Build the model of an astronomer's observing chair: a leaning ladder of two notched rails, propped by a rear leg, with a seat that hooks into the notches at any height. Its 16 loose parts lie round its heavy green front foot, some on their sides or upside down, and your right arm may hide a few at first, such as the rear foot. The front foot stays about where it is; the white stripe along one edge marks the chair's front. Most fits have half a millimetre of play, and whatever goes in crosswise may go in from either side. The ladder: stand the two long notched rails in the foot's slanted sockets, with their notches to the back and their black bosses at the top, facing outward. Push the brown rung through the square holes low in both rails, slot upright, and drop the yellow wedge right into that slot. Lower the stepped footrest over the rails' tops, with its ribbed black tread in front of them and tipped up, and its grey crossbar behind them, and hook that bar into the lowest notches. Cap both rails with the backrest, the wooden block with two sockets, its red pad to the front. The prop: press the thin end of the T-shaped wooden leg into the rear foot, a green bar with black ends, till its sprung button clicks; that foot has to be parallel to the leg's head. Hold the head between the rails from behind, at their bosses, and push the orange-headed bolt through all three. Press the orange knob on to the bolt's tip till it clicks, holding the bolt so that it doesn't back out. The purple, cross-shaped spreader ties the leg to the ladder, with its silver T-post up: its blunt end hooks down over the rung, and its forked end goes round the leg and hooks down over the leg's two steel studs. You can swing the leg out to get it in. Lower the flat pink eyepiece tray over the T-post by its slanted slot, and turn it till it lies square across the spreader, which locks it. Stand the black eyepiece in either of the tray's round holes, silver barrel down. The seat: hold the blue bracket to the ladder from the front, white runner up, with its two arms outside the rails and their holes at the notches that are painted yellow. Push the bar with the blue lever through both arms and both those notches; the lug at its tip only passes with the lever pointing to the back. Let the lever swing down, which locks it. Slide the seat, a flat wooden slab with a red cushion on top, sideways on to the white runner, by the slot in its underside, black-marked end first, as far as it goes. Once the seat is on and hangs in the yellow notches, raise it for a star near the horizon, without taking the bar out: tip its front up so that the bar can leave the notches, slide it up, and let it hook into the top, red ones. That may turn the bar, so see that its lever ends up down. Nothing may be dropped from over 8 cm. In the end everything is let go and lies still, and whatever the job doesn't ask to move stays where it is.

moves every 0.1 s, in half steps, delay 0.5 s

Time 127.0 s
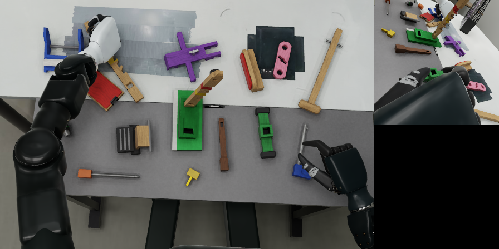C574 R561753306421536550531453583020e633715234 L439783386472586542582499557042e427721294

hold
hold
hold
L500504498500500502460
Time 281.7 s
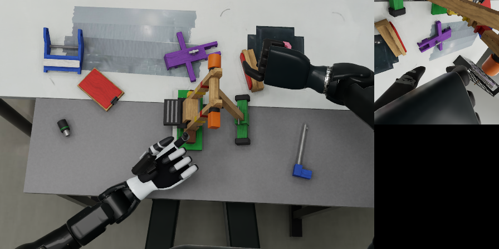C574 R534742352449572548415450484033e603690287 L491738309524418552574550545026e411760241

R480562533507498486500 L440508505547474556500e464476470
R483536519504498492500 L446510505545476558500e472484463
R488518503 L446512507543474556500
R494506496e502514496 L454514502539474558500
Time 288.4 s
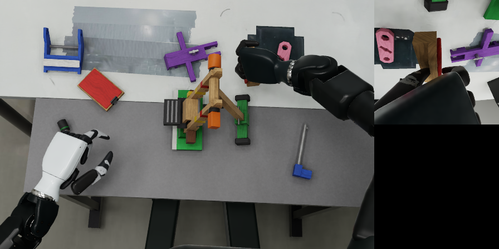C574 R533757361484584551401486492015e591692293 L454755308589534530486457589026e384740221

R461360442
R452362434506498498491
R442404427504498496491
R434438425506496496491
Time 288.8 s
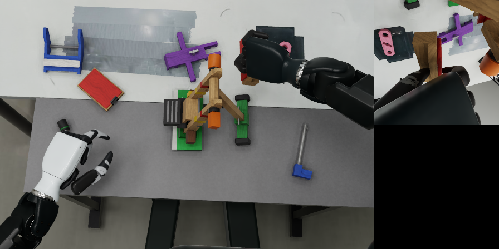C574 R529731352479584550404473505015e601677287 L454755308589534530486457589026e384740221

R449502449504496496491
R465550474
R485546491
R498528494
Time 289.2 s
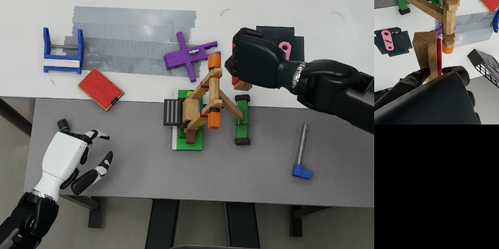C574 R521708341481585550404474508015e601662283 L454755308589534530486457589026e384740221

R498504500
R498496504
R500496504
R500496504
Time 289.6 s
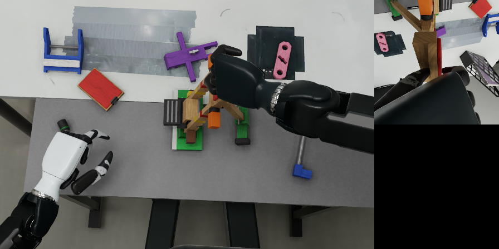C574 R513708332481584551403475505015e597658283 L454755308589534530486457589026e384740221

hold
hold
hold
hold
hold
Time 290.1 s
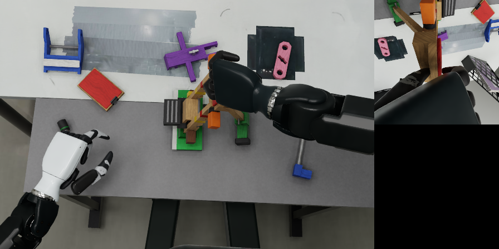C574 R513710332482585550403476505015e597660284 L454755308589534530486457589026e384740221

R498502502
R496504504
R496506502
R496510498
R496512496
R498512496
R498514496
R498514496
R500514496
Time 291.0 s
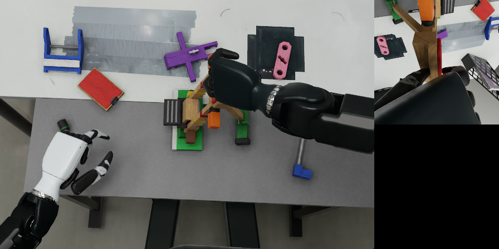C574 R512710333482584551403475506015e596660285 L454755308589534530486457589026e384740221

R500514496
R498516496
R496520496498500502491
R496522496
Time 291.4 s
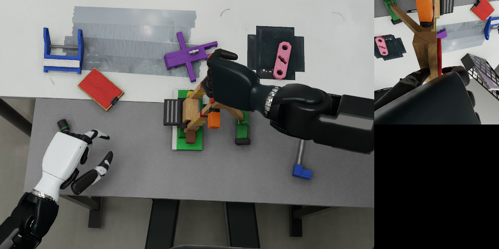C574 R512711333481584552403475506015e596661285 L454755308589534530486457589026e384740221

R498522494
R498518494
R498514494
R500510496
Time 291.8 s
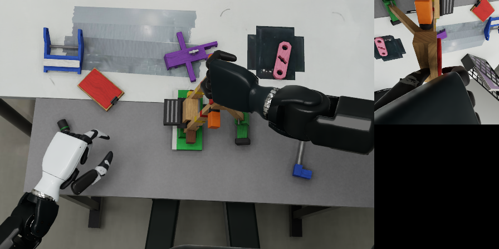C574 R511712333481583552403474506015e596662286 L454755308589534530486457589026e384740221

R500508496
R500506496
R500506496
R500506496
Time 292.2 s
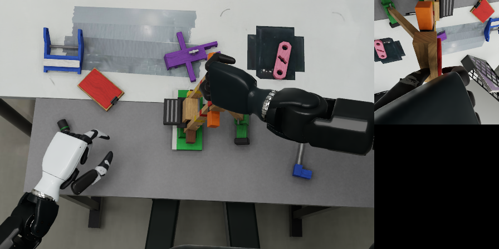C574 R511715333481583552404474506015e596664287 L454755308589534530486457589026e384740221

R500504496
hold
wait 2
R500502500498500498521
R500502500498500500521
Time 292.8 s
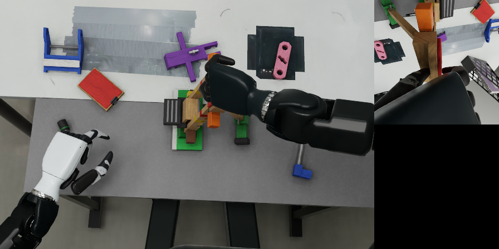C574 R511716332481584551404474506015e596664287 L454755308589534530486457589026e384740221

R500500500498500500509
hold
hold
hold
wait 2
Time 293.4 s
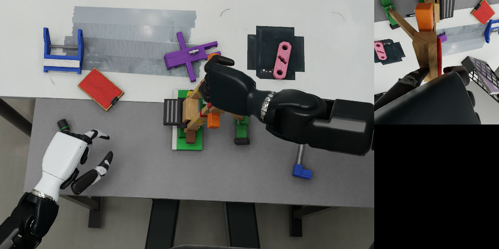C574 R511716332481584551404474506022e596664287 L454755308589534530486457589026e384740221

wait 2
R508466494 L505498528507510518500
R515432489498502504500 L511494555512520535500
R528420497481512523500 L515480587519530551500
R536428500464522540500 L517468603523536559500
R549458509456530544500 L530466611527538563500
R553486509452530545500 L544466612529540563500e538454652
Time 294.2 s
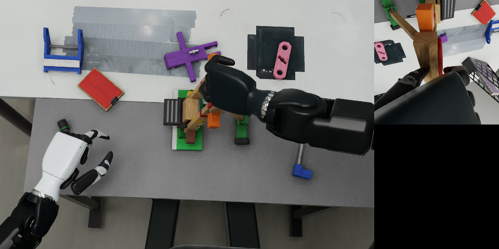C574 R511716332481585549403475507023e596664286 L454756309589535529488457589027e384740223

R553512509450530545500 L568476609527542563500
R553528511450530547500e553568479 L586484608527540561500
R551548509448530547500e549578479 L605496599525540559500
R548564507446528545500 L615508592523540559500
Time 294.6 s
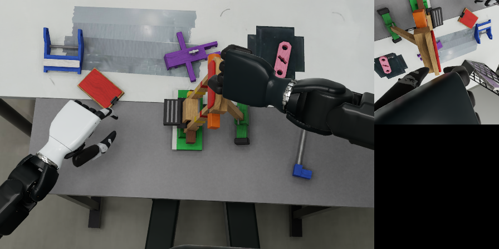C574 R515704329469589534411460521023e602660281 L457756323576563516523450583027e384734243

R544580506446528545500 L624522580521540557500e633436627
R540584506446528545500 L628530571521538553500e646434608
R534598502444528545500 L611538558519534549500
R528604503444528545500 L599544547516528543500
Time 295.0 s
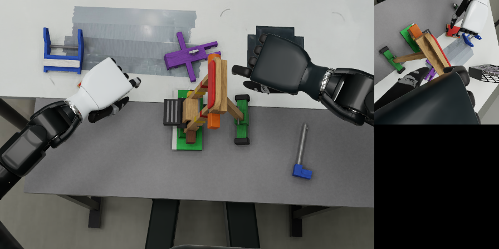C574 R523704330444582511434447554023e612669276 L467756343543589512566459563027e395726270

R518614499444526543500 L568550532512520529500
R508616498446524543500e499620484 L541556520507514518500e579484520
R492606496450522541500e489620485 L515536511503506510500e541478512
R482598493454520538500 L495512510502500508500
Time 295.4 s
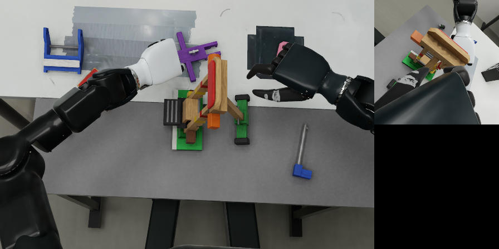C574 R530716331420559497464456582023e618684273 L488764358509598519591484539027e419717292

R461570490467514526500 L500492508
R447544491479508517500 L500492504
R462518492490502509500 L500496502e502480506
R480506495 Le502480506
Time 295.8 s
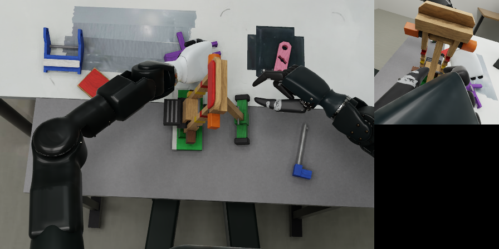C574 R533734333405530497492482598023e619701271 L500775363495597525597499526027e438714299

R496504498e498514494 L494496506
Re500512494 L498498502
R502506498
R500508496
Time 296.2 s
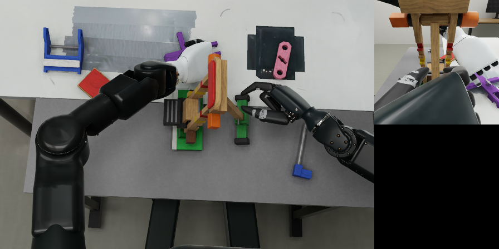C574 R527746332401513502502501600023e615715271 L500775364493597525596500526027e440713299

R498504498
R498504498
hold
hold
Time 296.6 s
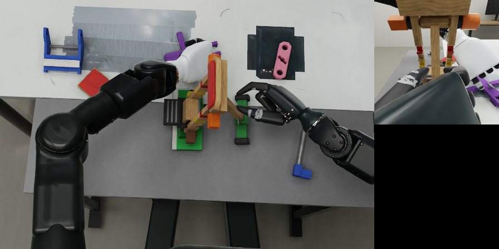C574 R526745332401512503503501600023e614717271 L500775364493596526597500526027e440711300

hold
hold
hold
L498512502
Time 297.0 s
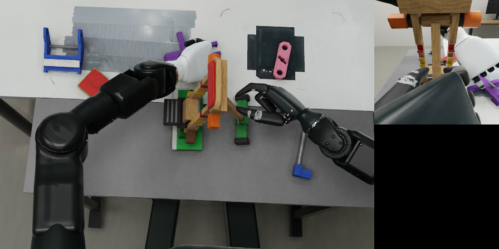C574 R526746332401512502503502600023e614717271 L500775364493596526597500526027e440711300

L498522504
L496528502
L498526498e516498503
L500524498e518492503
L496520502
L500512506
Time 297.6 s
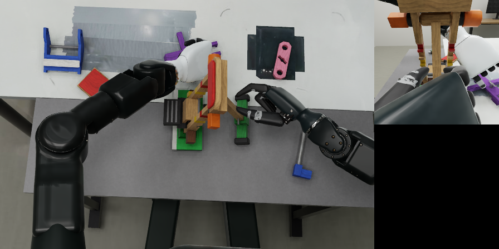C574 R526746332401512502503502600023e614717270 L499775365494596526596499526027e440711300

L502510502
L502512500
L502514500498500500500
L502512498e514496501
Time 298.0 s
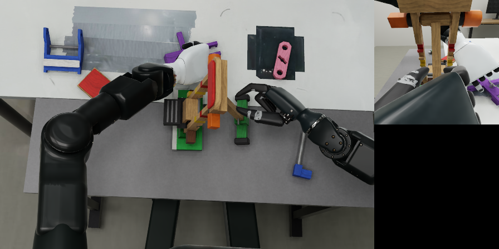C574 R526746332401512502503502600023e614717270 L498780365493597525596500527027e442711300

L502508496e510492503
L500504498
L504498500
L504500498
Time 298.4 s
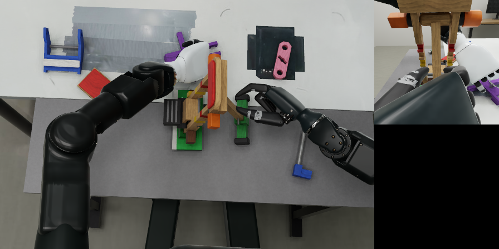C574 R526746332401512502503502600023e614717270 L499781366494596526596499527027e444711300

hold
L504500500498500500470
L504498500500500500470
L504498500500502500493
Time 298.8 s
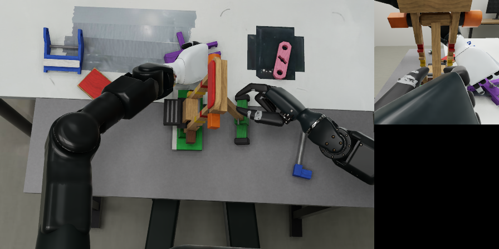C574 R526746332401512502503502600023e614717270 L498783366493597525596500527027e445711300

L500500500500500502492
L500498500500500502492
hold
hold
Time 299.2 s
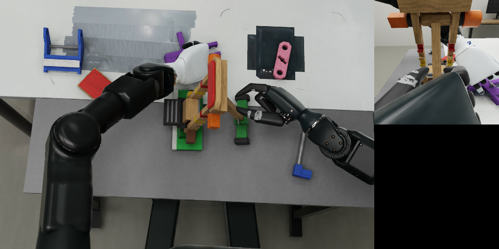C574 R526746332401512502503502600023e614717270 L498782366493597525596500527013e445711300

hold
hold
L490492501
L480482501
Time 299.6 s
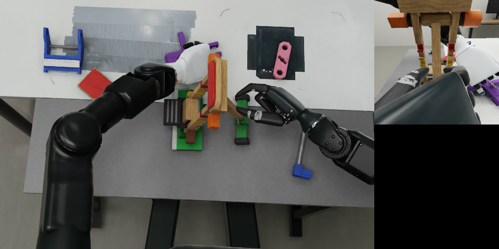C574 R526746332401512502502502600023e614717271 L499782366493597525596500527013e445711300

L454486502
L428496508
L442500507
L440502505e468484500
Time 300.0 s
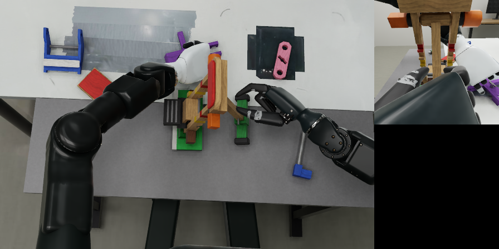C574 R526746332401512502502502600023e614717271 L499782366493597525596500527013e445711301

L438504501e466482498
L450504503
L450496511
L456496510
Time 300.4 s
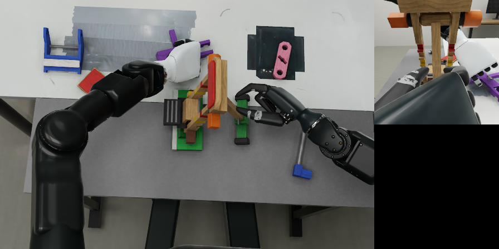C574 R526746332401512502502502600023e614717271 L491779367493596525596500527013e439708301

L458498506
L460500506
L468502504e492488500
L476506503e498490502
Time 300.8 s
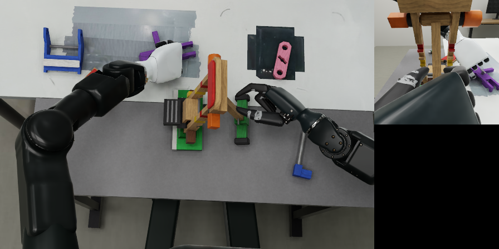C574 R526746332401512502502502600023e614717271 L481781366492597524597501526013e433706300

L480508503
L486502505
L486504505
L486506503
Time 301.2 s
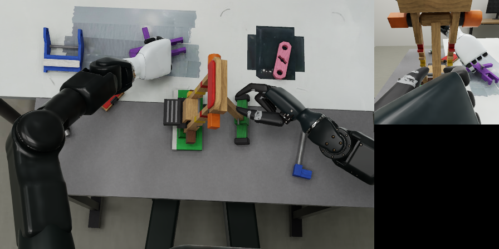C574 R526746332401512502502502600023e614717271 L475780367493597525596500526013e430705300

L492506502
L500506500500500498492
L502504500
Le506494502
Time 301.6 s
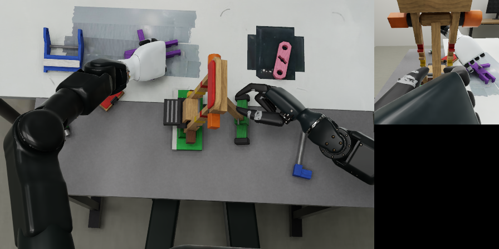C574 R526746332401512502502502600023e614717271 L472781367493597525597501526013e429704300

Le506494504
hold
L500502498500500500519
L500502498500500498519
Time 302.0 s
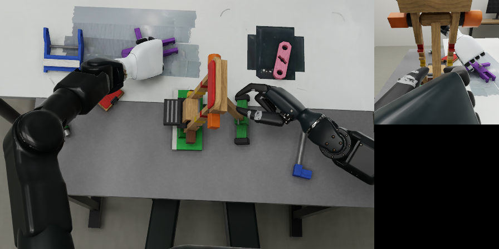C574 R526746332401512502502502600023e614717271 L471782368493597525596500527013e429705299

L500502500500500498509
L500500500500500500505
hold
hold
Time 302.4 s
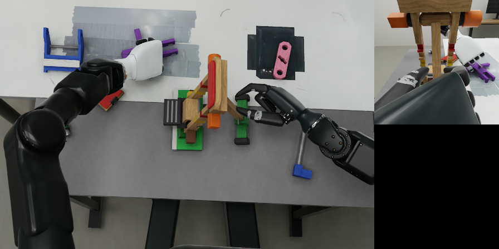C574 R526746332401512502502502600023e614717271 L470782368493597525596500526013e430704300

hold
hold
hold
hold
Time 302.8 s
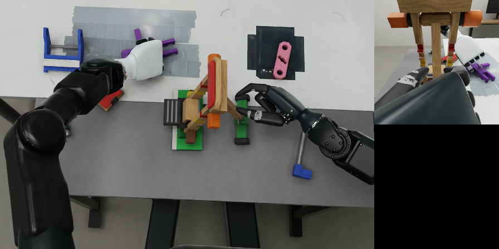C574 R526746332401512502502502600023e614717271 L471782368493597525596500526020e429704300

L500496494506500506500
L499490488513500511500
L505488480515502511500
L505484482517500511500
L507488480515500511500
L509492479511502509500
L507494482508502508500
L505494486508500506500
L505494486508500506500
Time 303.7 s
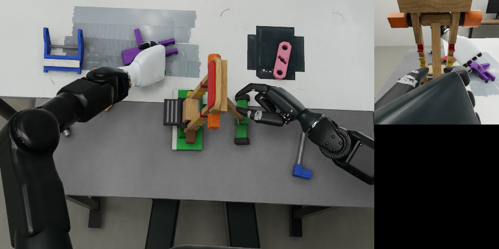C574 R526746332401512502502502600023e614717271 L471781366486593533596504528020e427702300

L507494486508500508500
L507496488506502506500e488514495
L506498492e486516493
L502500496
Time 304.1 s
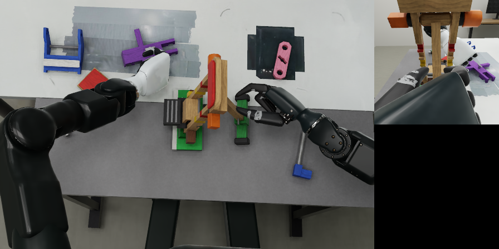C574 R526746332401512502502502600023e614717271 L472780362480589540595508529020e426699299

L496502498
hold
hold
hold
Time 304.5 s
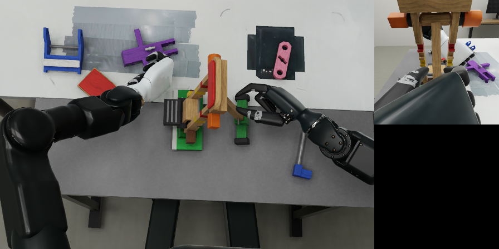C574 R526746332401512502502502600023e614717271 L474778361477586546595510529020e425699299

L502502498500498500505
L504502498500498500505
L504508500500498500505
L500510504e494524494
L500514506e492528492
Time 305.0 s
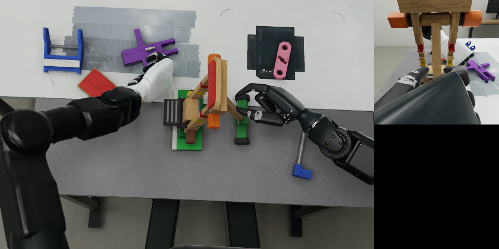C574 R526746332401512502502502600023e614717271 L473778360477586545595510529020e424700299

L498514504
L496514502
L500510504
L502506502
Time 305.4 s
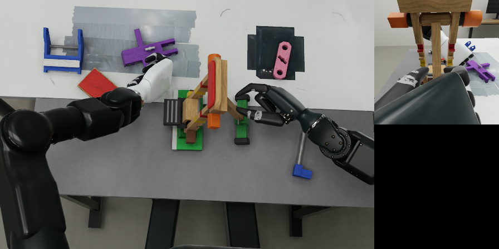C574 R526746332401512502502502600023e614717271 L473779360476586545595511530022e424701299

L506502500
L506500500
L506500500
L506500500
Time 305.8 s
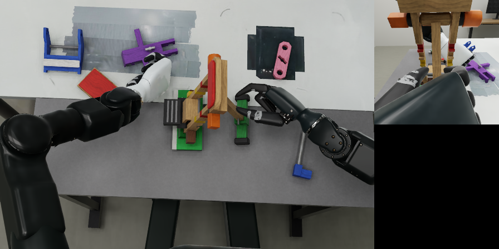C574 R526746332401512502502502600023e614717271 L472781361475586545594511532022e424705298

L506500500
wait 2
L500500500500502500474
L500500500500502500474
L498500500500500500492
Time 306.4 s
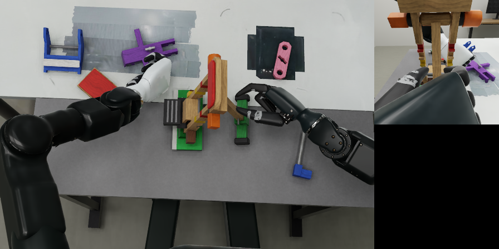C574 R526746332401512502502502600024e614717271 L472782361475586545594511532022e424705298

L498500500500500500492
L498500500500500500492
hold
hold
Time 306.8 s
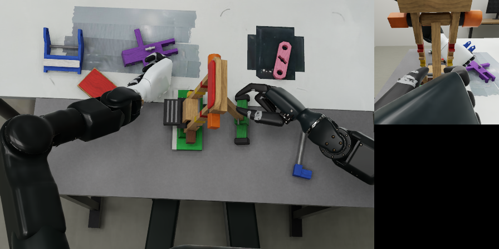C574 R526746332401512502502502600024e614717271 L472782361476586545595510531014e424705298

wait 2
R488502501502498500505
R478502499504498500505
R474502499
R482502501
R484500499
R484498501e490514501
R482496499502498502500e490516503
R482498497
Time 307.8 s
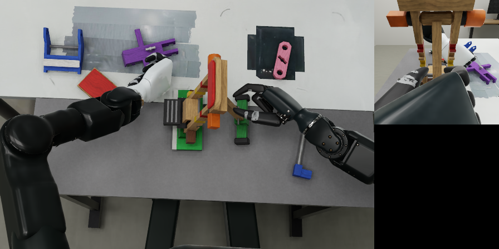C574 R523747332401513502502501600024e613718271 L473782361476586545595510530014e424705298

R486504497
R488502499
R492500500
hold
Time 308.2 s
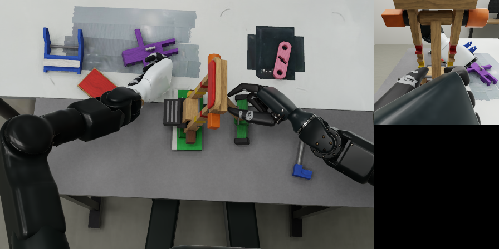C574 R521747332401513502502500600024e612720272 L473782361476586545595510530014e424705298

hold
hold
R502500502502500500472
R502500502502500500472
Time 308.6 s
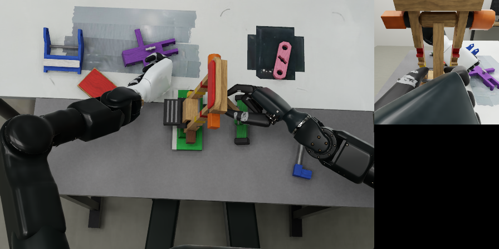C574 R518747331401512500500500600024e610721273 L473782361476586545595510530014e424705298

R502500502500500500491
R502500500500500500491
R502500500500500500491
hold
